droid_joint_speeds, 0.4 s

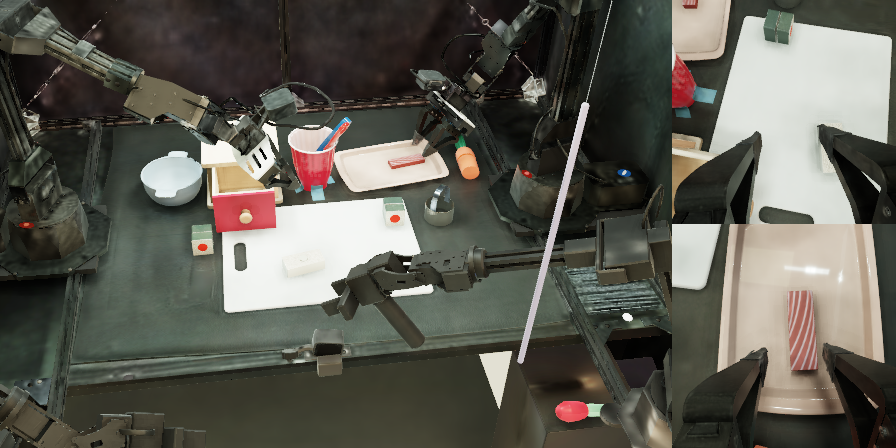R joints -75 0 54 59 53 -128, 185 -261 46, -19 66 -73, 98 21 -6, 42. L joints -18 -5 29 -137 -35 118, -50 31 165, 19 -66 -73, -97 -26 -2, 43. Camera -1133 91 938, 77 -10 -63, -13 -99 0

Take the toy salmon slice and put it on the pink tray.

[-0.03, -0.22, -0.05, -0.17, 0.13, 0.23, 0.32, 0.00, 0.00, 0.00, 0.00, 0.00, 0.00, 0.28]
